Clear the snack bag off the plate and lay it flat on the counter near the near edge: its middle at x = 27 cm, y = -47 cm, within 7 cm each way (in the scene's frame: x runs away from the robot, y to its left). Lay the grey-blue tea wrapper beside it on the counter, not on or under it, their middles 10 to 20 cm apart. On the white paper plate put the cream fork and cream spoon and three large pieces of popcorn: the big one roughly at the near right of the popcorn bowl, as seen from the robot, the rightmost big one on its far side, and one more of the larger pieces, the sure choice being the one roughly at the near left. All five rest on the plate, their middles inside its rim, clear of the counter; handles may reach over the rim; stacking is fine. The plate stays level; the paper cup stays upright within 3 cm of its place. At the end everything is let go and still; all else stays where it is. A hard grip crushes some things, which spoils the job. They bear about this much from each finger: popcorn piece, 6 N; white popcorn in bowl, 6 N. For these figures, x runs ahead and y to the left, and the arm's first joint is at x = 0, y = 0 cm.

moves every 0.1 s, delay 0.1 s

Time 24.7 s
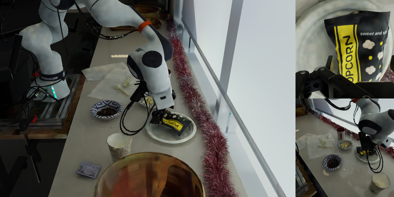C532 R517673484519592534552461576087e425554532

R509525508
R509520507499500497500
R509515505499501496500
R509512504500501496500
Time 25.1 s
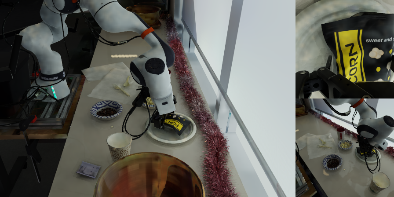C532 R518681487518593533552463577087e427557532

R508508503500501496500
R507504502500501496500
R507501501500501496469
R507500500500501496468
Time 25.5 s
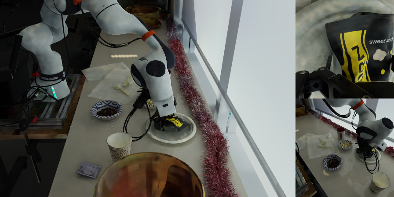C532 R518683487518593533552463577086e428558532

R507500500500501496472
R506500501500501496481
R504503501500501497487
R502504501500501497490
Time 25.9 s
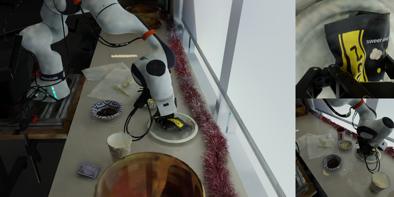C532 R520682487520592533552462576066e428558532

R501504502500500498490
R499504502500500498490
R499504502
R498503502
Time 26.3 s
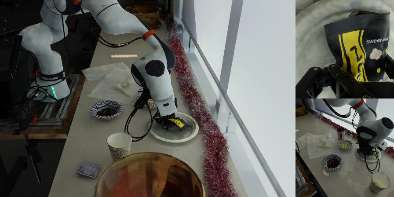C532 R521682487522592533551461576065e428558532

R497503502
R497503502
R497503502
R497503502
R497503502
R497503502
R497503502
R497503502
R497496502
R497489502
R497475502
R496462502
R496456502
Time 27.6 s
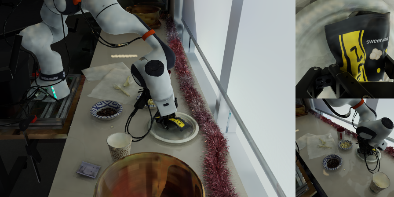C532 R521681487522592532551461577065e427558532

R494454503
R491464504501500503490
R488476504501500504490
R486485503501500505490
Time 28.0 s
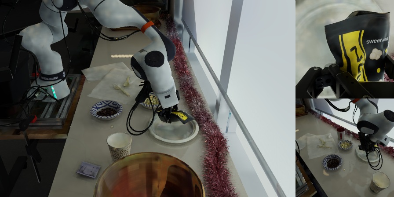C532 R524671487525591532549459577065e425554533

R486490503501500505490
R487490502501501505490
R487489501501501505490
R490489501500500503490
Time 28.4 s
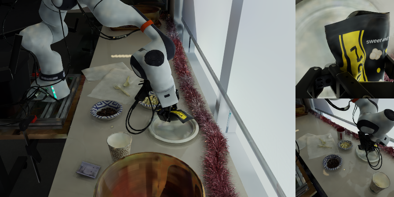C532 R522671487523592533551460576065e424553534

R493490501
R496494502
R498498502
hold
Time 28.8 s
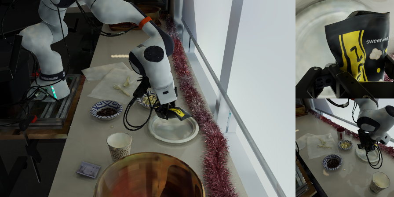C532 R520668487522592533551461576065e423552534

R501503500
R502503500
R503502499
R503502499
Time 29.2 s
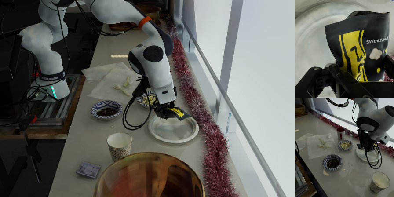C532 R519668488521592533551461576065e423551534

R503502498
R502502498
R502502497
R502502497
R498499497
R495496497501499499490
R477495495503497498490
R459494494505494497490
R438494494508491496490
R424492494510490494490
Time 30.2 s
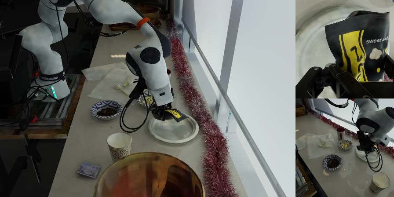C532 R512670484520592535548460578064e420550533

R419490495511490493490
R419488497512490492490
R422488496512489492490
R425488494512489492490
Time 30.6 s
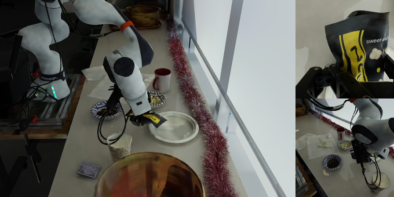C532 R487670479518587545538451579064e412546529

R429490489512489492490
R431491484512489492490
R432493478511489493490
R433496473511489494490
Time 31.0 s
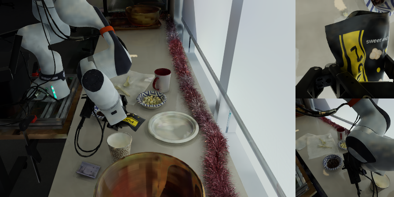C532 R467669475518582555529442576064e406545525

R437502469511488495490
R440509465511488495490
R456520470509490496490
R469528476507492497490
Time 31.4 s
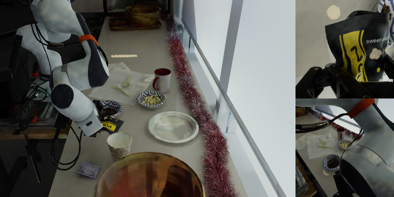C532 R444669466515575565519434572064e401549517

R486529486505494497490
R497526493504495498490
R503515496503496498490
R505505496502497498490
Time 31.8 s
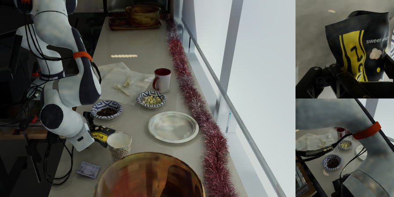C532 R439679463513573567517431571064e402555511

R505499497501497497490
R504496497501498497490
R503496498501498497490
R503496499501498498490
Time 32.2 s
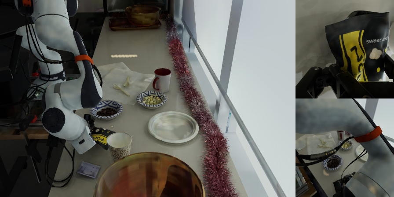C532 R440679463512573567516432571064e402557510

R502497500
R502498500
R500500499
hold
